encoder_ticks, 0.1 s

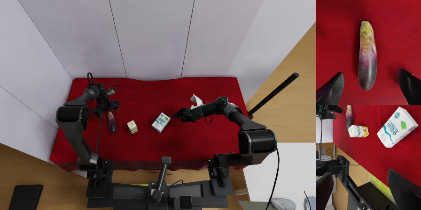R joints 2 79 -39 62 64 -39, 213 -114 212, 2 82 -57, 16 -57 -81, 77. L joints -1 106 -65 -3 59 -20, 307 285 93, -11 -6 -99, 34 -94 2, 78. Camera -186 2 1013, 51 -1 -86, -2 -100 0
2074,2946,1609,2758,2779,1601,77,2032,3255,1312,2009,2722,1817,78

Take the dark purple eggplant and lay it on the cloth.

2074,2946,1609,2758,2779,1601,78,2031,3241,1298,2010,2747,1815,78
